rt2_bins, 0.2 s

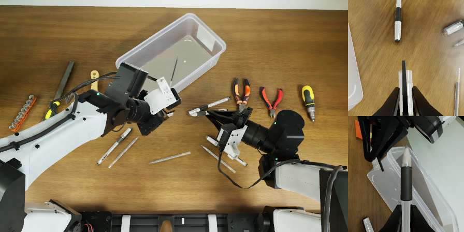R 275 -106 143, 50 85 -15, 62 -23 75, 10. L 286 20 97, 20 -57 -80, -89 -44 9, 11. Camera 39 -1 747, 36 -1 -93, 1 -100 1

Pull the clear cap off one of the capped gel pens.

0 128 128 128 128 128 127 255 133 137 101 114 108 126 255
